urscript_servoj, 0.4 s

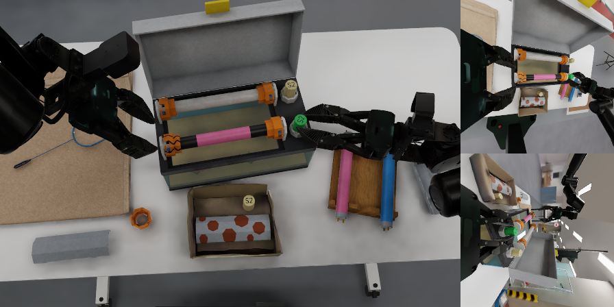R joints -43 -41 66 -53 -61 -32 62, 520 -140 143, 27 96 -10, 96 -27 1, 23. L joints -66 51 -63 -104 24 53 -64, 482 145 181, 2 -49 -87, -99 -15 7, 54. Camera 152 5 824, 41 0 -91, -2 -100 -1
servoj([-0.7429, -0.7194, 1.1501, -0.9192, -1.0603, -0.5506, 1.0767]) # right
rq_move(192) # right
servoj([-1.1565, 0.8969, -1.1073, -1.8070, 0.4189, 0.9191, -1.1173]) # left
rq_move(110) # left

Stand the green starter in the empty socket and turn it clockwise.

servoj([-0.6283, -0.8758, 1.1664, -1.2385, -1.0115, -0.5421, 0.6699]) # right
rq_move(210) # right
